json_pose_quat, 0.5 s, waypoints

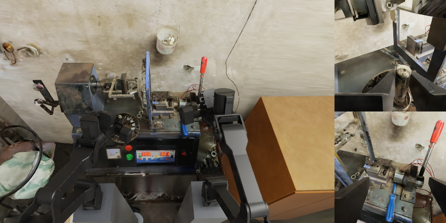R 285 -173 261, 82 27 -50, 30 -95 -2, 77. L 299 135 142, 83 -42 -36, -46 -89 -4, 12. Camera -175 -29 871, 57 -4 -82, -3 -100 3
{"right": {"position": [0.285, -0.173, 0.261], "rotation": [0.084, -0.856, -0.126, -0.494], "gripper": 0.077}, "left": {"position": [0.299, 0.135, 0.142], "rotation": [0.116, 0.799, -0.208, 0.552], "gripper": 0.012}}

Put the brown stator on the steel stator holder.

{"right": {"position": [0.183, -0.083, 0.211], "rotation": [0.222, -0.728, -0.324, -0.563], "gripper": 0.072}, "left": {"position": [0.201, 0.062, 0.188], "rotation": [0.189, 0.752, -0.420, 0.472], "gripper": 0.000}}
